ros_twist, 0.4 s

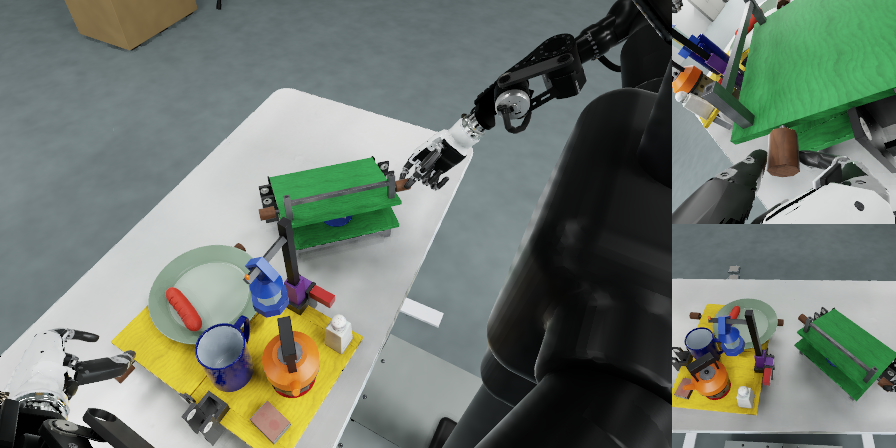R 322 -219 55, 33 85 -41, 55 -52 -65, 23, tips -17 120 199, -18 163 215, -29 117 165, -49 121 160, -70 124 156. L 472 338 180, 8 -71 -70, 99 13 -2, 48, tips 19 96 206, 20 174 209, 30 114 157, 51 119 153, 72 124 149. Camera 112 398 697, 33 -55 -77, -86 -51 0

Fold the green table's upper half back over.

right_twist: {linear: {x: -0.002, y: 0.000, z: -0.029}, angular: {x: 0.02, y: 0.02, z: 0.00}}
right_gripper: {position: 0.044}
right_thumb: {thumb_x: 0.000, thumb_y: -0.010, thumb_z: 0.003}
right_index: {index_x: 0.001, index_y: 0.016, index_z: 0.000}
right_middle: {middle_x: 0.000, middle_y: 0.000, middle_z: 0.000}
right_ring: {ring_x: 0.000, ring_y: 0.000, ring_z: 0.000}
right_little: {little_x: 0.000, little_y: 0.000, little_z: 0.000}
left_twist: {linear: {x: 0.000, y: 0.000, z: 0.000}, angular: {x: 0.00, y: 0.00, z: 0.00}}
left_gripper: {position: 0.054}
left_thumb: {thumb_x: 0.000, thumb_y: 0.000, thumb_z: 0.000}
left_index: {index_x: 0.000, index_y: 0.000, index_z: 0.000}
left_middle: {middle_x: 0.000, middle_y: 0.000, middle_z: 0.000}
left_ring: {ring_x: 0.000, ring_y: 0.000, ring_z: 0.000}
left_little: {little_x: 0.000, little_y: 0.000, little_z: 0.000}
